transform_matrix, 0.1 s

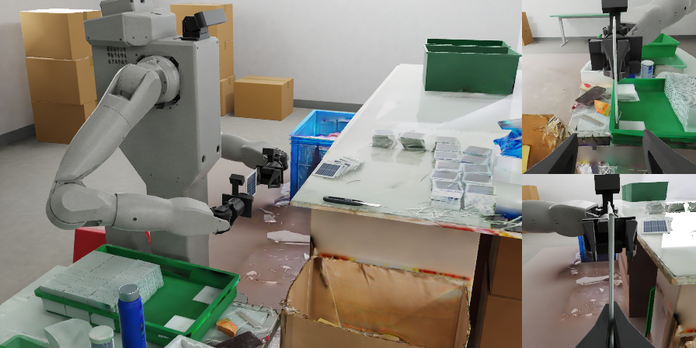R 294 -66 50, 2 100 -1, 100 -3 -3, 2. L 302 61 49, 1 -100 -9, -100 -1 -1, 51. Camera 912 -1659 753, -32 88 -34, 94 34 0
right matrix: 0.034 0.999 0.025 0.294 0.011 -0.025 1.000 -0.066 0.999 -0.033 -0.012 0.050; gripper: 0.002
left matrix: -0.006 -1.000 0.010 0.302 -0.090 -0.010 -0.996 0.061 0.996 -0.007 -0.090 0.049; gripper: 0.051

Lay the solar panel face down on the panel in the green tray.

right matrix: 0.216 0.972 0.089 0.281 0.081 -0.109 0.991 -0.097 0.973 -0.207 -0.102 0.027; gripper: 0.000
left matrix: -0.068 -0.996 0.053 0.314 -0.219 -0.037 -0.975 0.106 0.973 -0.078 -0.215 0.054; gripper: 0.054
